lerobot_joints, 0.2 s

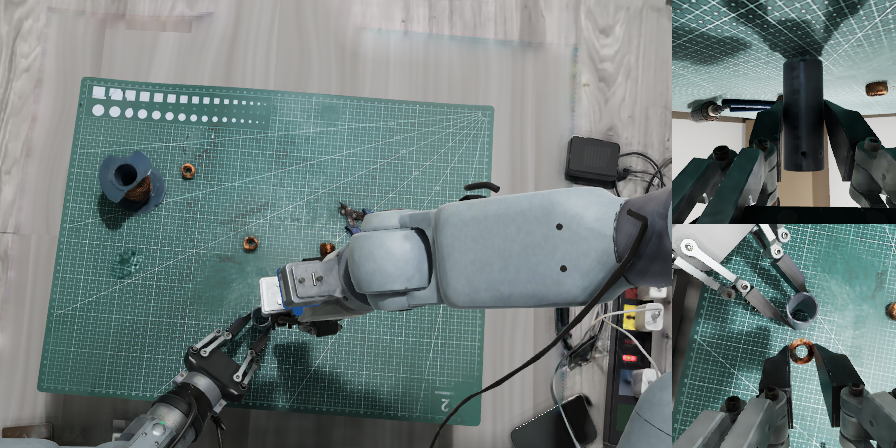R joints -133 -73 74 115 78 -20 -11, 285 65 109, -10 40 -91, 97 24 0, 17. L joints 39 -22 73 -125 141 12 46, 276 104 40, 72 -44 -53, 53 85 1, 26. Camera 169 -5 1257, 20 1 -98, 7 -100 0
{"right_j1.pos": -132.9, "right_j2.pos": -72.8, "right_j3.pos": 74.0, "right_j4.pos": 115.2, "right_j5.pos": 77.6, "right_j6.pos": -20.4, "right_j7.pos": -11.5, "right_grip.pos": 17, "left_j1.pos": 38.6, "left_j2.pos": -21.5, "left_j3.pos": 73.2, "left_j4.pos": -125.4, "left_j5.pos": 140.7, "left_j6.pos": 12.3, "left_j7.pos": 45.7, "left_grip.pos": 26}

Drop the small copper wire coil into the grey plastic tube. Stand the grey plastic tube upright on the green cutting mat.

{"right_j1.pos": -132.9, "right_j2.pos": -72.8, "right_j3.pos": 74.0, "right_j4.pos": 115.2, "right_j5.pos": 77.7, "right_j6.pos": -20.4, "right_j7.pos": -11.5, "right_grip.pos": 0, "left_j1.pos": 38.7, "left_j2.pos": -22.0, "left_j3.pos": 73.2, "left_j4.pos": -124.6, "left_j5.pos": 140.7, "left_j6.pos": 12.9, "left_j7.pos": 45.5, "left_grip.pos": 0}
